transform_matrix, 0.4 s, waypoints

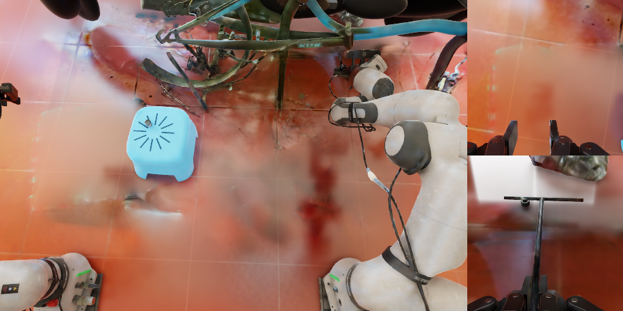R 831 -533 50, 75 2 -67, 3 -100 0, 12. L 489 578 333, 21 3 -98, 14 -99 0, 36. Camera 85 -87 1034, 33 1 -94, 2 -100 -1
right matrix: 0.665 0.031 0.746 0.831 0.020 -1.000 0.024 -0.533 0.746 -0.002 -0.665 0.050; gripper: 0.012
left matrix: 0.968 0.135 0.213 0.489 0.133 -0.991 0.026 0.578 0.214 0.003 -0.977 0.333; gripper: 0.036

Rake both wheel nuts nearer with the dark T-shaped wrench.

right matrix: 0.662 0.035 0.748 0.882 0.019 -0.999 0.029 -0.535 0.749 -0.005 -0.663 0.033; gripper: 0.000
